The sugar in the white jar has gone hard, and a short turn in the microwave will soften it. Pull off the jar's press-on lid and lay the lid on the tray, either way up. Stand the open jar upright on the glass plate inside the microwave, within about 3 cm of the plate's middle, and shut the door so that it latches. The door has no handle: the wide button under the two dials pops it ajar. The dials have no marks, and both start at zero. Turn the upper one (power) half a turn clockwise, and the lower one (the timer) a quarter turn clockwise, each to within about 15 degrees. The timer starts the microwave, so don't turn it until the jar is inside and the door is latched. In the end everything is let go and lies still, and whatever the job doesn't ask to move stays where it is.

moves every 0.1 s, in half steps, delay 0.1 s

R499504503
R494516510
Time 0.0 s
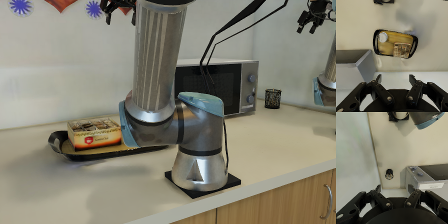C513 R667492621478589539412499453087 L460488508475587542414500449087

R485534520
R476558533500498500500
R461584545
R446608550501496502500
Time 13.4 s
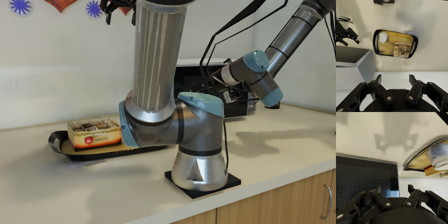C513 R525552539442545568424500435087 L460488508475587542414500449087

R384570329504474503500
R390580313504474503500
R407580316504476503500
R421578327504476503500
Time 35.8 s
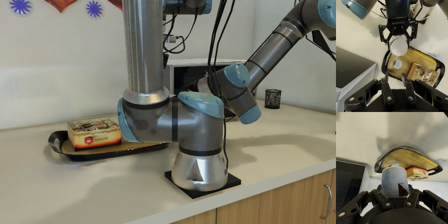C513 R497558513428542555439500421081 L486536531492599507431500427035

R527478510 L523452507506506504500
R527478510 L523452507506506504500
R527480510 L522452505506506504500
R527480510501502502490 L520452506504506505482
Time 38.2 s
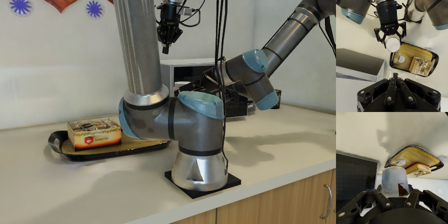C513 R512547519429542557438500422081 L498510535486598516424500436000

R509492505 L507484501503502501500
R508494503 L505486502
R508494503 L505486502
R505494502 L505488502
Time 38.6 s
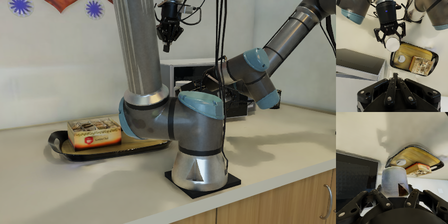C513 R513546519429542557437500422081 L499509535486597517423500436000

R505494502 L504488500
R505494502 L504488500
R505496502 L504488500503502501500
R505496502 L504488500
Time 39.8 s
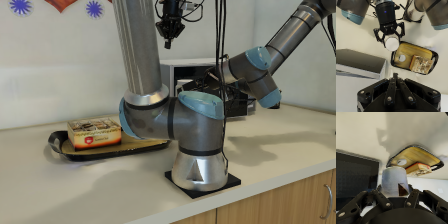C513 R514545519429542557437500422081 L500506535485597518422500437000

hold
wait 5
R512500507499504498490
R549492530496512497490
R606484561493526494490
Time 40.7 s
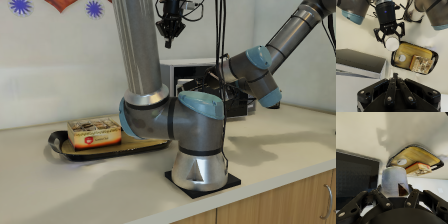C513 R515545520430542557437500422081 L500506535485597519422500437000

R677474594490540494490
R750470623489554492490
R714476603491546495490
R764480615493554494490
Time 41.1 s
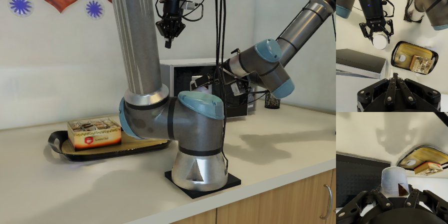C513 R533542530439546565427499432081 L500506535485597519422500437000

R700488583496540497490
R755494596499550498490
R697498571499538498490
R754504584502546499490
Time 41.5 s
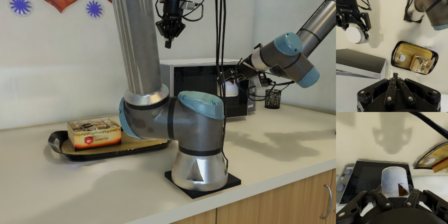C513 R564540543456548576413499450081 L500506535485597519422500437000

R697504562502536499490
R746512572506542499490
R776522574509546500490
R727520559509538500490
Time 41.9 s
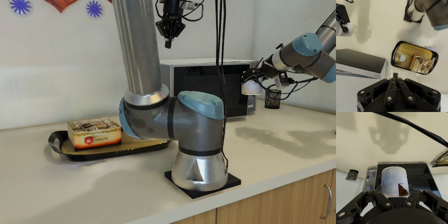C513 R591540551469547583406500465081 L500506535485597519422500437000

R734526556510538502490
R709528545510532502490
R674526535510526502490
R622520524507518501490
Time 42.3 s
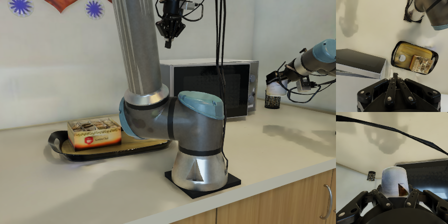C513 R619543558482544588402500480081 L500506535485597519422500437000

R575514513505512502490
R539508508503506501490
R519504502
R510502502
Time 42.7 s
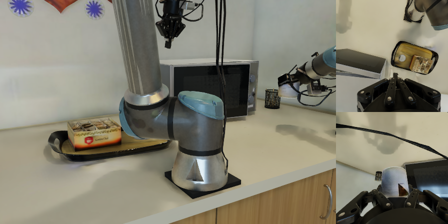C513 R627545560486542590401500484081 L500506535485597519422500437000

R504502500
hold
hold
hold
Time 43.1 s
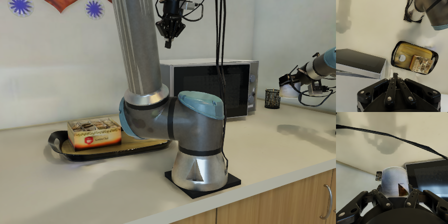C513 R628545560486542590401500485081 L500506535485597518422500437000

hold
L510496517501502502500
L541490569504506505500
L596486643509510509500
L666486720513516514500
L649490695512514512500
L712502734516516515500
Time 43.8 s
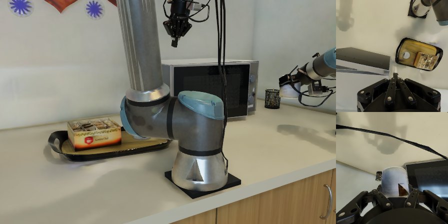C513 R628545560486542590401500485081 L512504553482596522420499441000

L668506673514512511500
L732522702517516512500
L684520652513512509500
L745538672518516509500
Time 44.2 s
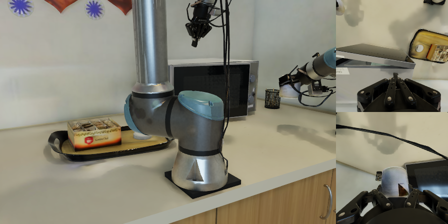C513 R628545560486542590401500485081 L535505577479593529416498445000

L693534628514512507500
L736550634516514506500
L680540596513510505500
L698548592513510505500
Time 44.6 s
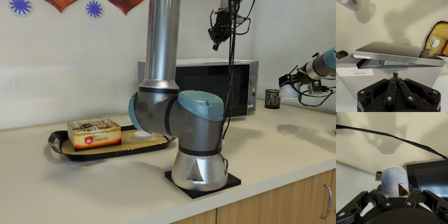C513 R628545560486542590401500485081 L560510593478591536413499450000

L669544573512508503500
L628534552508506503500
L584522533505504502500
L548512517
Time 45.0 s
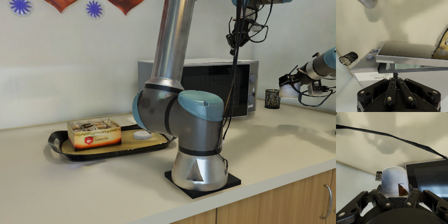C513 R628545560486542590401500485081 L577515601478589540412500453000

L524506509
L512502503
L505500502
hold
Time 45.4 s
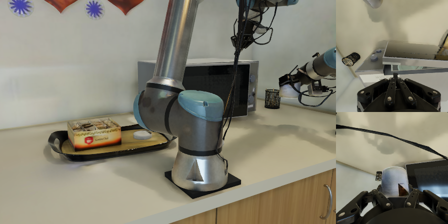C513 R628545560486542590401500485081 L582516602478588541412500453000

hold
L497498499
L496498500
L497500499
L497500499
L497500499
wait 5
L501512502
L504522503
L505534506
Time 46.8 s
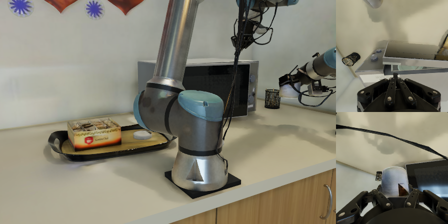C513 R628545560486542590401500485081 L582516602478588541412500453000

L508540507
L506548508
L504550509
L502552508
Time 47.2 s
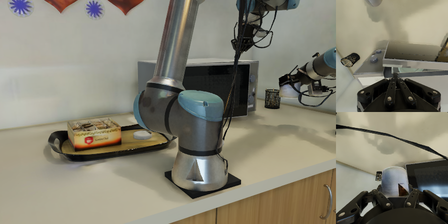C513 R628545560486542590401500485081 L582520603478588541412500453000

L500550509
L494542496
L491536485
L487528473
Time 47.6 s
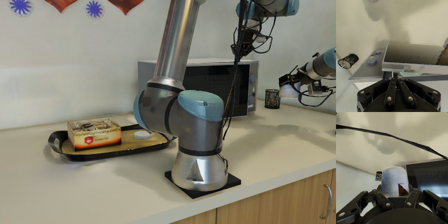C513 R628545560486542590401500485081 L582525603478588541412500453000

L487520468
L487512462
L486508460
L487504458
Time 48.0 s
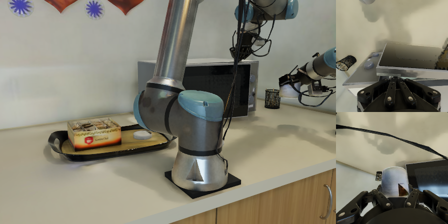C513 R628545560486542590401500485081 L580529599478588541412499453000

L486502456
L485500454
L487500464
L487500464
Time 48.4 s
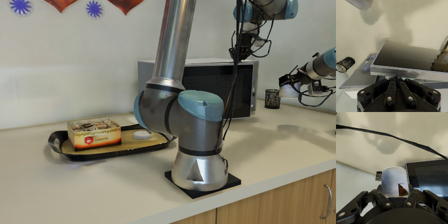C513 R628545560486542590401500485081 L578529594478588541412499453000

L487500464
L488500459
L487500458
L486500456
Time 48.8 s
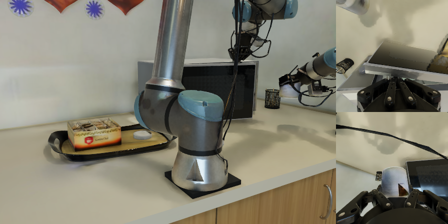C513 R628545560486542590401500485081 L576529589478588541412499453000

L488498466
L488498466
L487498464
L488500459
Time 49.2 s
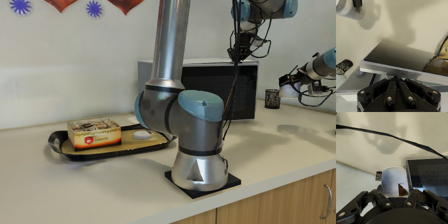C513 R628545560486542590401500485081 L575529585478588541412499453000

L486500456
L485500454
L487500464
L487500464
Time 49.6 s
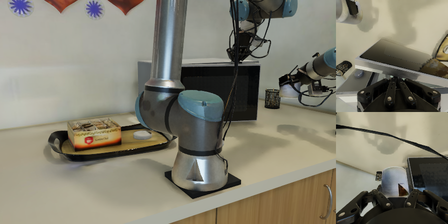C513 R628545560486542590401500485081 L573529579478588541412500453000

L487500464
L488500459
L486500456
L485500454
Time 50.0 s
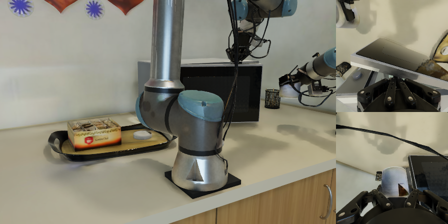C513 R628545560486542590401500485081 L571529575478588541412500453000

L487500464
L487500464
L487502464
L486502460
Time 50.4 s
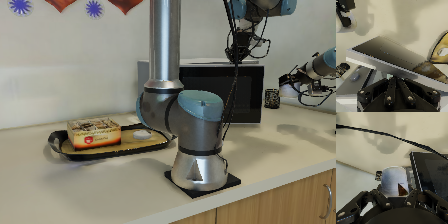C513 R628545560486542590401500485081 L569529570478588541412500453000

L486502456
L485500454
L487500464
L487500464
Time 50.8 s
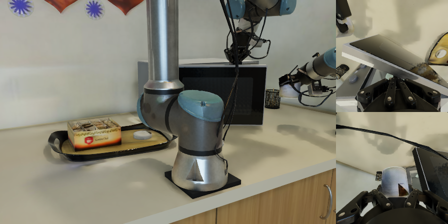C513 R628545560486542590401500485081 L567529565478588541412500453000

L487500464
L486500460
L487500458
L485500454
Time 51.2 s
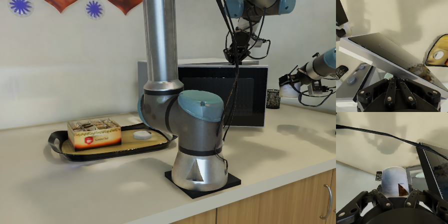C513 R628545560486542590401500485081 L566529561478588541412500453000

L487500464
L487500464
L487500464
L486502460
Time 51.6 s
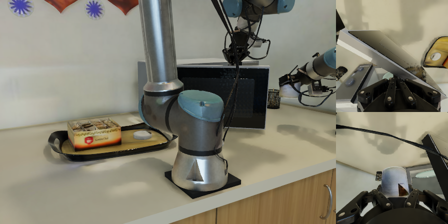C513 R628545560486542590401500485081 L564529556478588541412500453000

L486502456
L485502454
L487500464
L487500464
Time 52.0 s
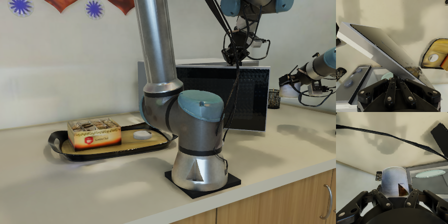C513 R628545560486542590401500485081 L562529551478588541412500453000

L487500464
L486500460
L485500458
L485500454
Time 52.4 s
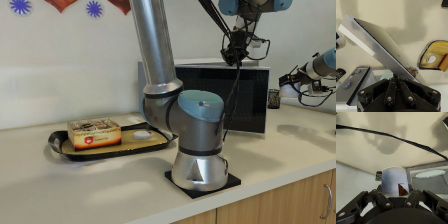C513 R628545560486542590401500485081 L560529546478588541412500453000

L487500464
L487500464
L487500464
L486500460
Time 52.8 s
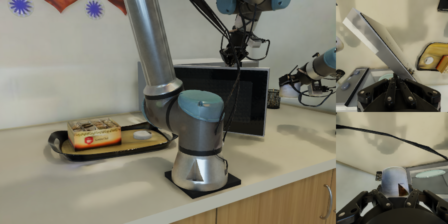C513 R628545560486542590401500485081 L559529542478588541412500453000

L486502456
L485502454
L487502464
L487500464
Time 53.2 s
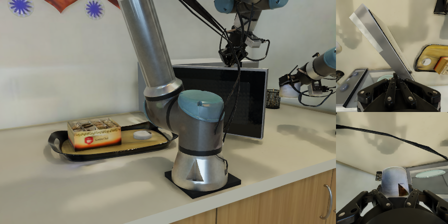C513 R628545560486542590401500485081 L557529536478588541412500453000

L487500464
L486500460
L485500458
L485500454
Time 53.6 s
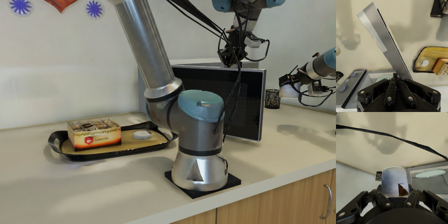C513 R628545560486542590401500485081 L555529533478588541412500453000

L487500464
L488480459
L487458458
L473424462502506499500
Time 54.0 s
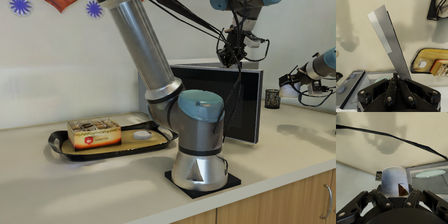C513 R628545560486542590401500485081 L553528527478588541412499453000

L463394469503512501500
L458404478504514500500
L459422484503514501500
L465446486503512501500
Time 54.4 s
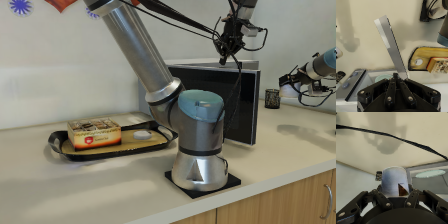C513 R628545560486542590401500485081 L549517523480588543410500457000

L471464489503510501500
L474474492503508501500
L477480493503508501500
L480484494502506499500
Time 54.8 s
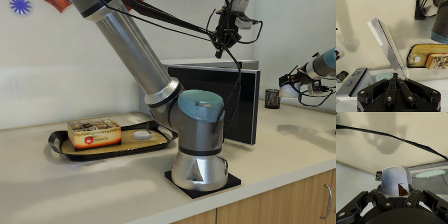C513 R628545560486542590401500485081 L546513522481588544408500461000

L482486495
L482490495502504499500
L485492496501504502500
L485492496
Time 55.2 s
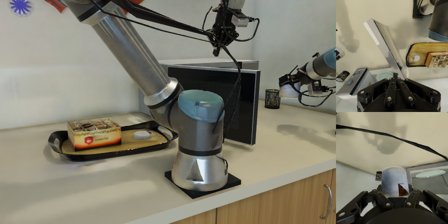C513 R628545560486542590401500485081 L543512521482587545407500463000

L488492497501504502500
L488492499
L490494498
L492494497502504499500
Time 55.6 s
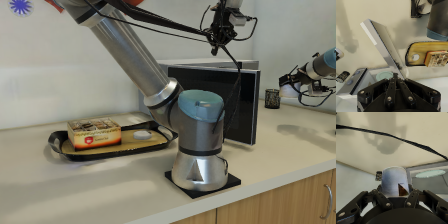C513 R628545560486542590401500485081 L542511521482587546407500464000

L493494499
L493494499
L493496499
L493496499
